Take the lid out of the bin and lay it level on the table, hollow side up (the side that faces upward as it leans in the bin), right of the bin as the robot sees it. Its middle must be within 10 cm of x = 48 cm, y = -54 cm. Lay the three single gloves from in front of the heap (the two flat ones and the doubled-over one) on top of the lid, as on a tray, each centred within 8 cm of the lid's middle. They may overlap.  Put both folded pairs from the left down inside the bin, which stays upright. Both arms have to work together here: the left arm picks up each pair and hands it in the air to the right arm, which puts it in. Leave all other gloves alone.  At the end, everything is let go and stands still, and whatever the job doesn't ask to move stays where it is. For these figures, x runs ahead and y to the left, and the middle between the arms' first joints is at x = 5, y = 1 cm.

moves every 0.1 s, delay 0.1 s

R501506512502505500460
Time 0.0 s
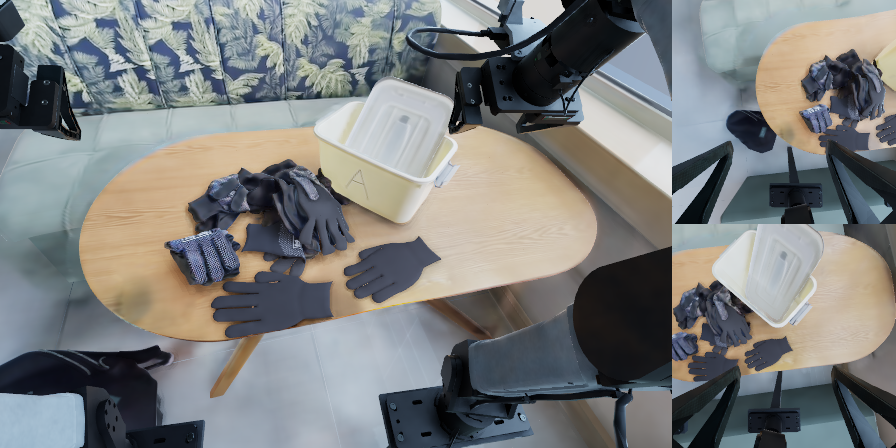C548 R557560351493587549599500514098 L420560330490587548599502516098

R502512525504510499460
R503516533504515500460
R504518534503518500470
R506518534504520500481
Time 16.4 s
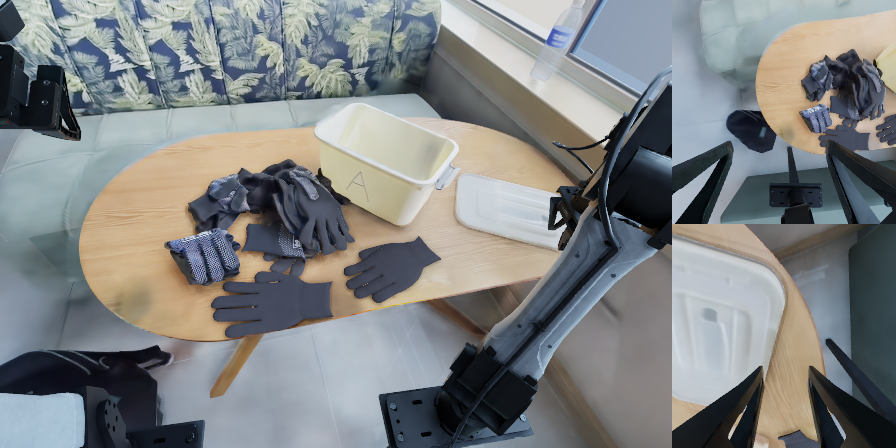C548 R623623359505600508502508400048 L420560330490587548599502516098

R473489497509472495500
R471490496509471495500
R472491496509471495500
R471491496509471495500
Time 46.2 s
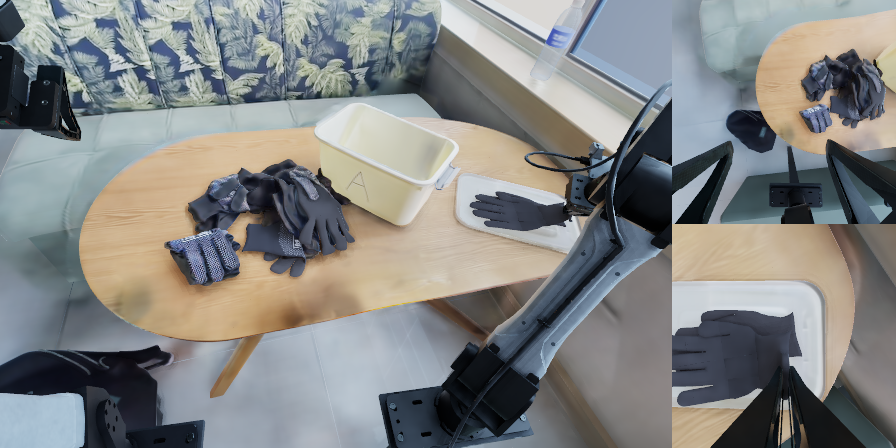C548 R639623379510590543596502473008 L420560330490587547599502516098

R510504509504499498500
R508506506503499499500
R507506505
R506505505
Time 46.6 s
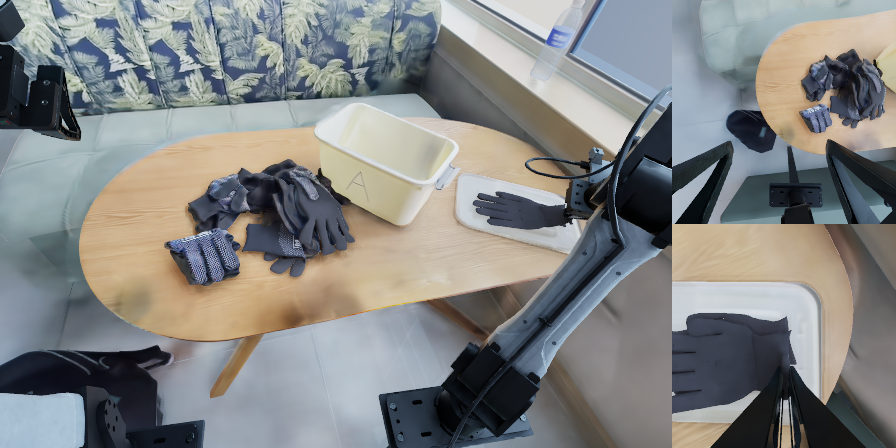C548 R642627380511589545597501474008 L420560330490587547599502516098

R505504504
R504504504
R504504504
R503504504
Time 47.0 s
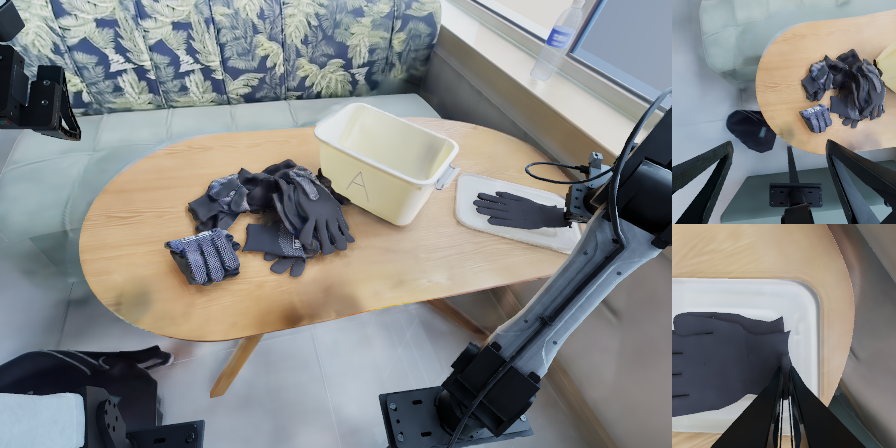C548 R643629380511588545597501474008 L420560330490587547599502516098

R502502504
R502499504
R502497504
R502496504
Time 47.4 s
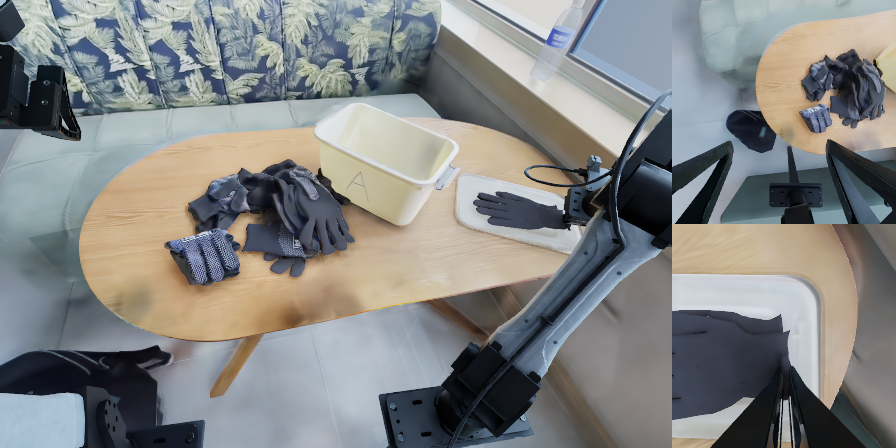C548 R644631380511589545597501474008 L420560330490587547599502516098

R501497504
R501497505
R501497504
R501498503
R501497503
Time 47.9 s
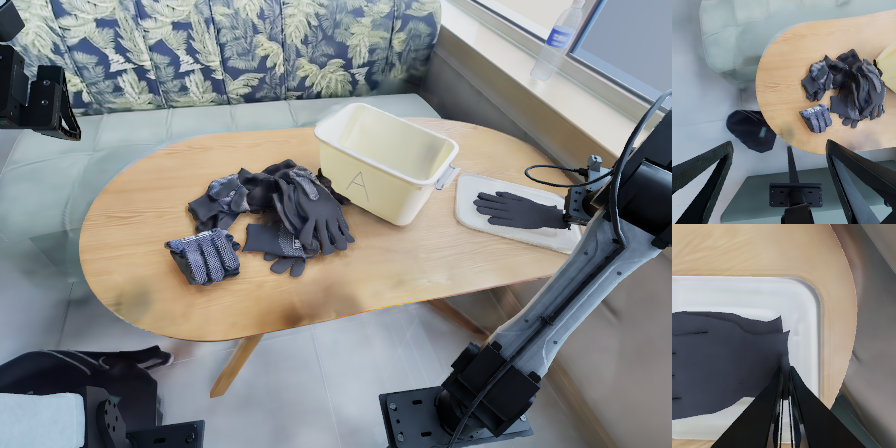C548 R644631380511588546597502475008 L420560330490587547599502516098

R501496503
R501497502
R501497502
R501497502
R501497502
R501497502
R501497502
R501497502
R501497501
R501498500
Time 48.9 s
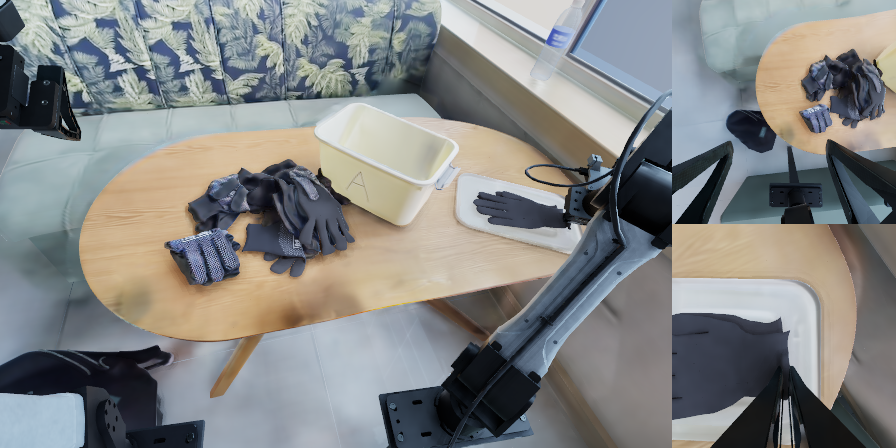C548 R644631381511588547597501475008 L420560330490587547599502516098

hold
hold
R500499500500500500513 L508511501498497499500
R500500500500500500513 L515523503496495498500
R496486499500500500509 L520533503493492497500
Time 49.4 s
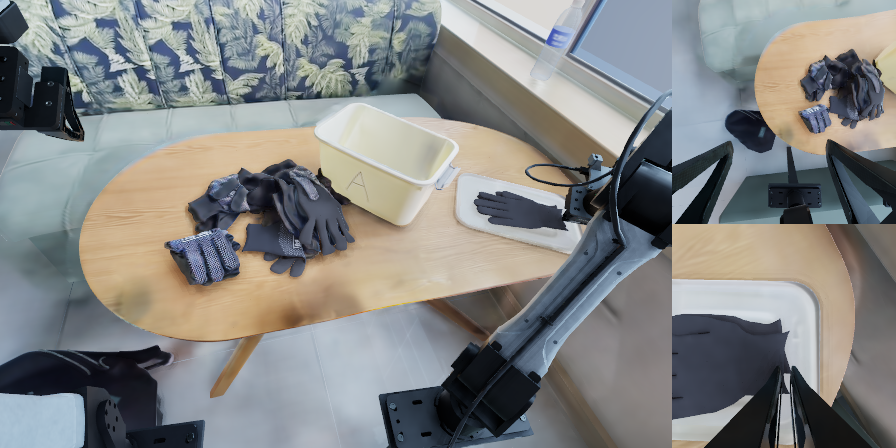C548 R644630381511588547597501475016 L421562331492588547599501516098

R492472499 L519533501493490498500
R484461498501500500540 L519532500494488498500
R480451499504500499540 L518531499494487499500
R471447500508499499535 L518531499494487499500
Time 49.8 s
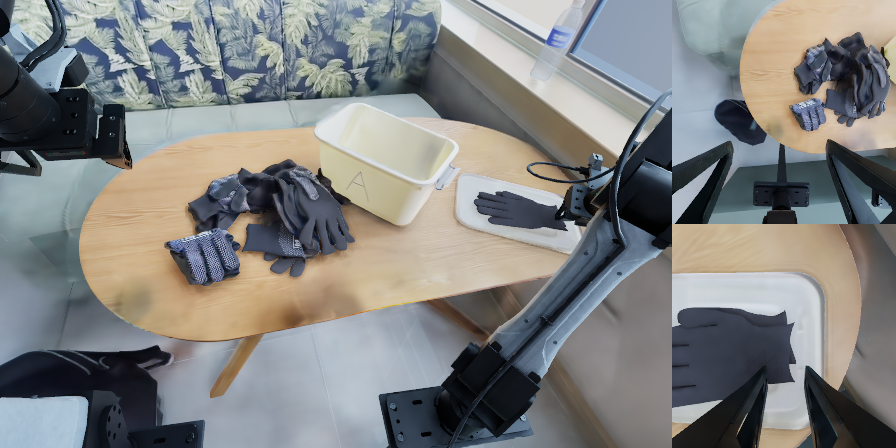C548 R642628379508589544596504474050 L430574333493592538598499521098

R462455497509498502517 L517531501495487499500
R455469493508497506508 L517533501494487499500
R453476493508497507500 L517535502493487498500
R452477493508497507500 L518537503492487498500
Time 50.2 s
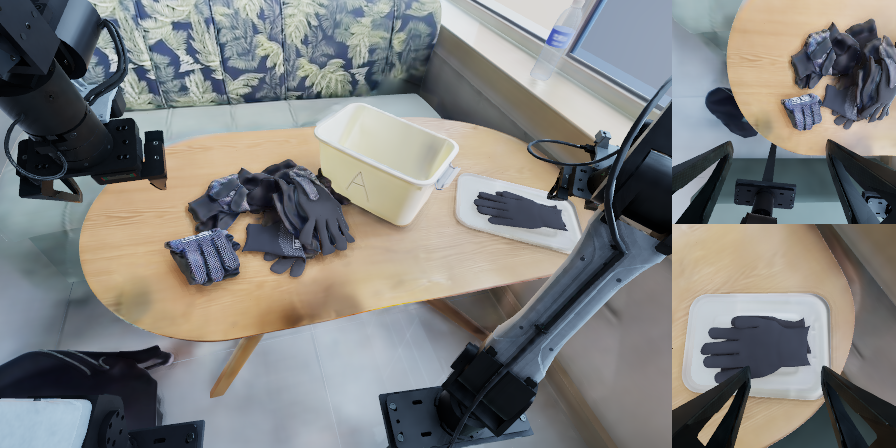C548 R631614378506585552597509476076 L438585334492595531595498531098

R452474494508497507500 L518538503492487498500
R453473494509498507500 L519538502492488499500
R453474493509498507500 L519538502492488499500
R452476492508498507500 L518538502491488499500
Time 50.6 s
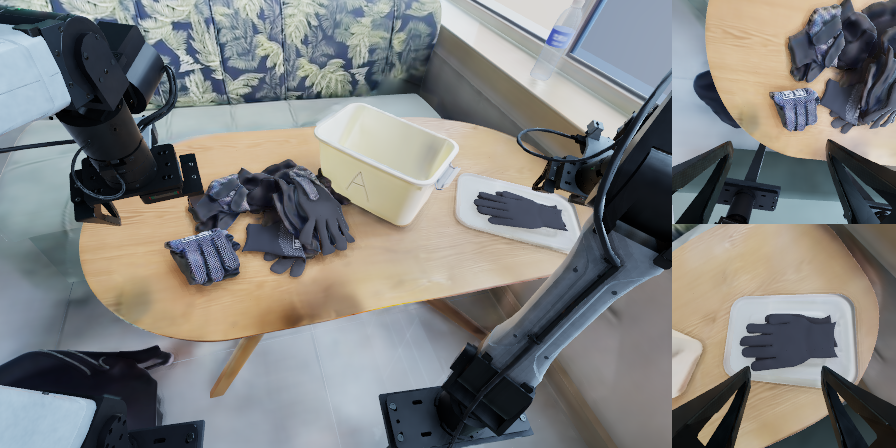C548 R619608377500581558596515478076 L444595335492597523592498539098

R452477492508497508500 L517538502491487499500
R452478492508497508500 L517539503493489499500
R452479491508497508500 L517540503494491499500
R451480491508497508500 L515540503494493500500
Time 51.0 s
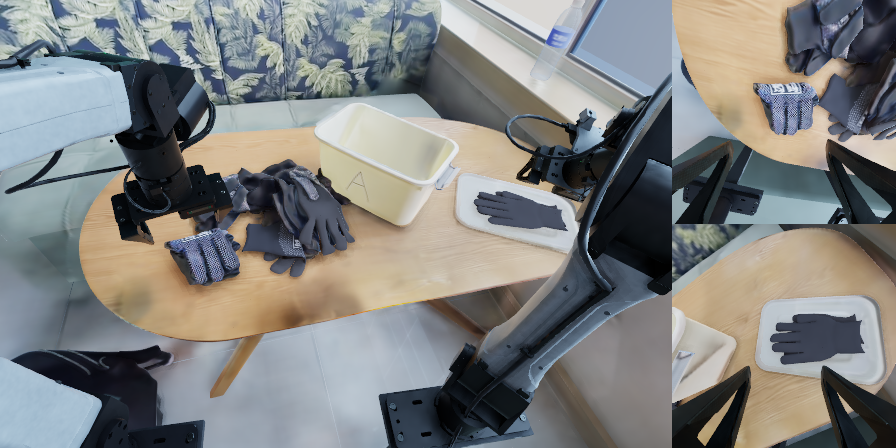C548 R606601375494576565596523482076 L451606337493599515588499548098

R451482490508498508500 L514541503494493500500
R451484490507498508500 L509529500495495500500
R451486489507498508500 L504517496496497500500
R451488489507498508500 L502507496
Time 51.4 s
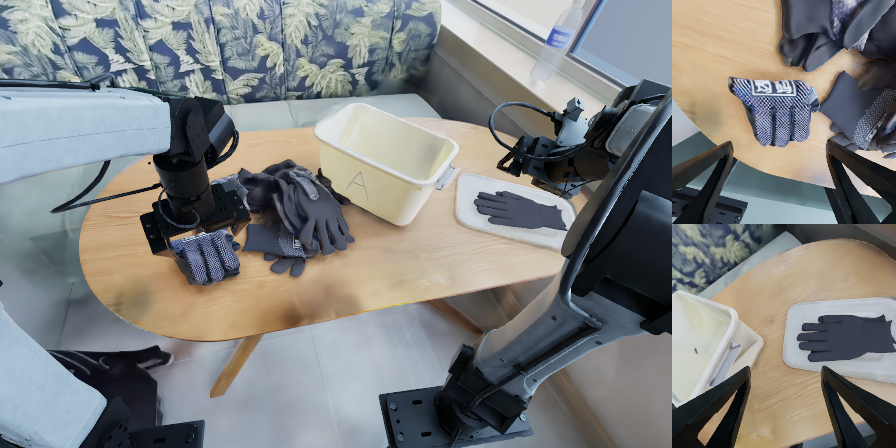C548 R592594374487569571594530487076 L454617339492599511585501553098

R451490488506498508500 L502505497
R452492488505498509500 L502505497
R453494488505499509500 L502505497
R453496487505499508500 L502505497
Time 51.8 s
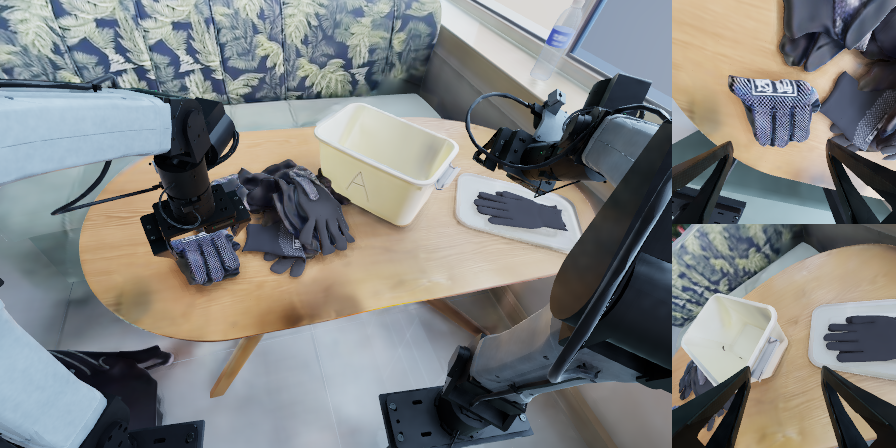C548 R578589372481562576593537493076 L455617339492599511584501554098

R453498486504499508500 L501504498
R455500486504500508500 L501503499
R457503487503501507500
R459505487502502507500
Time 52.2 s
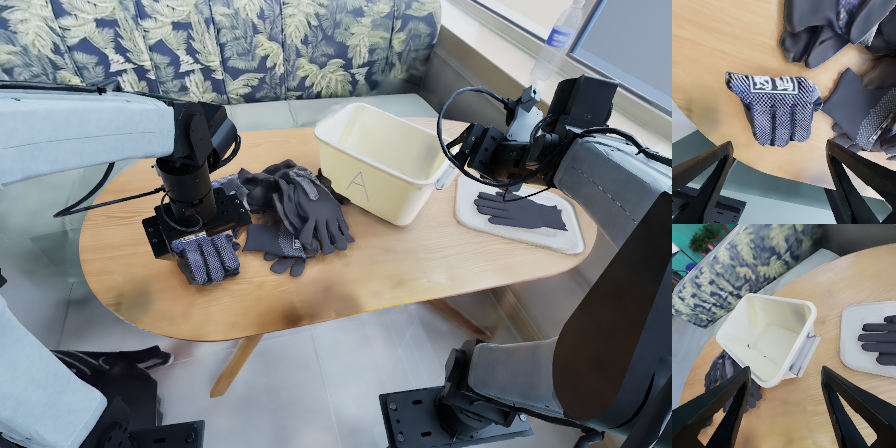C548 R562586370473553580590544501076 L455618338492599509584501554098

R461506488502503507500
R463507488502504506500
R464508488502504506500
R466508488502505506500
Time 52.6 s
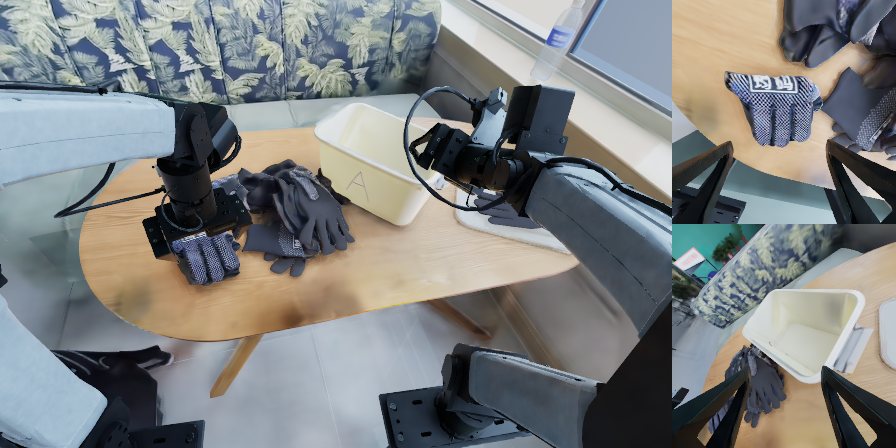C548 R543584367465545582586550509076 L455618338492599509584502554098

R467509489502505506500
R468509489502505505500
R469509490502506505500
R470508491503506505500
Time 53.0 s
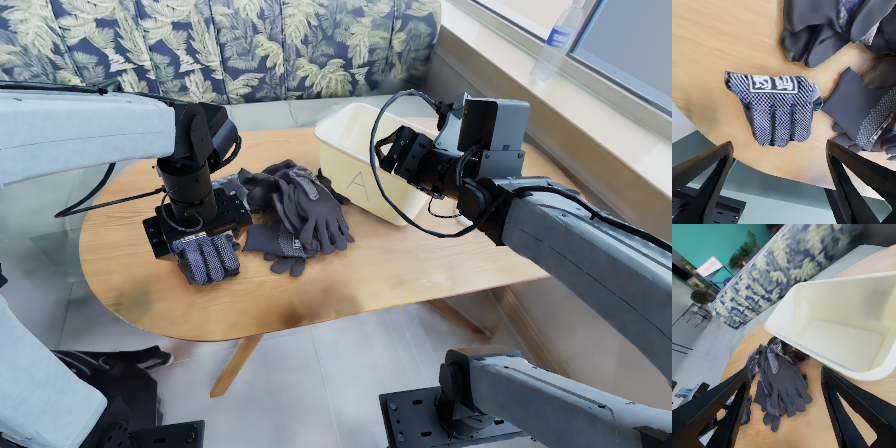C548 R530584365460539583583555514076 L455618338492599509584502554098

R471508491503506505500
R472509492503507504500
R472510492503507504500
R473513494502507503500
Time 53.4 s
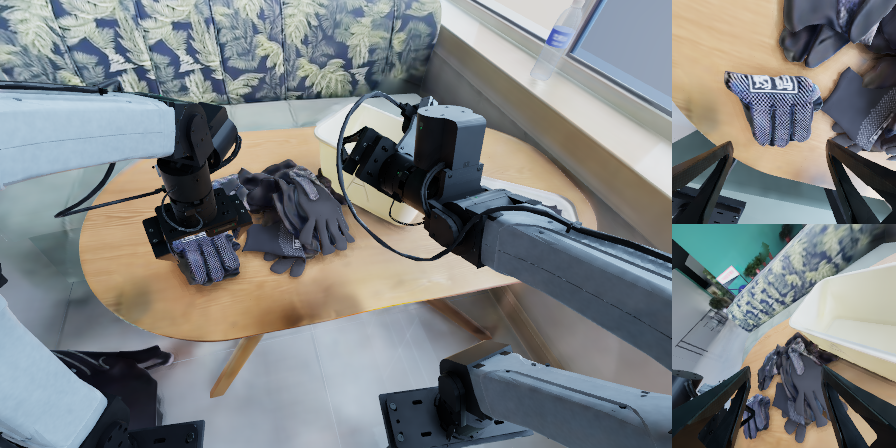C548 R515581362455529585578559521076 L455618338492599509584502554098

R474515494502507503500
R489515496500508501500
R491515496500507500500
R490512497501507501500
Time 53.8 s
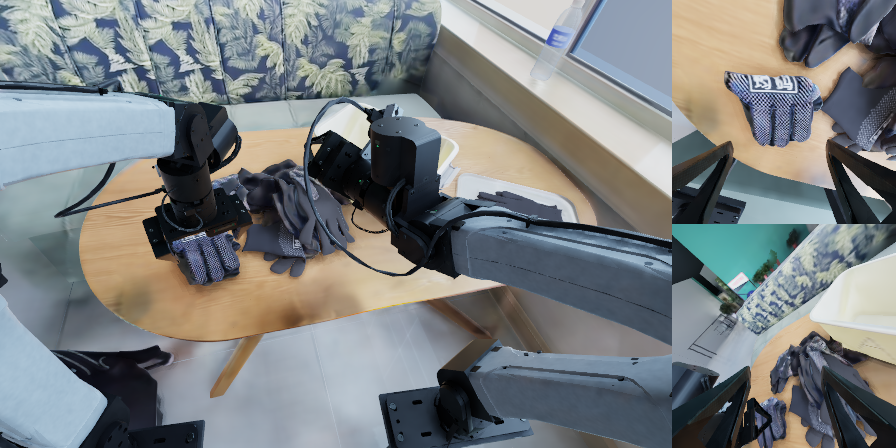C548 R503581360454523586575562524076 L455618338492599509584502554098

R486513495501505500500
R495514497500505499500
R498511498500505499500
R498510498501505499500
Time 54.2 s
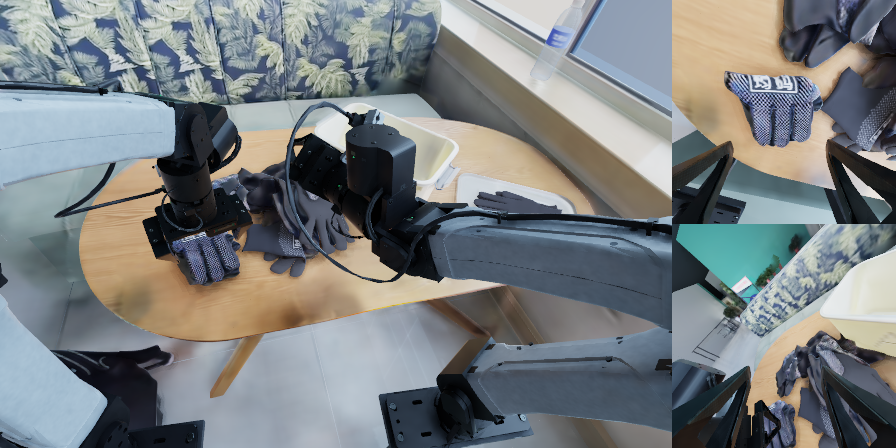C548 R497582359454519587573564525076 L455618338492599509584502554098

R496510496501504499500
R498509497500504499500
R499508497500504499500
R499507498501504499500
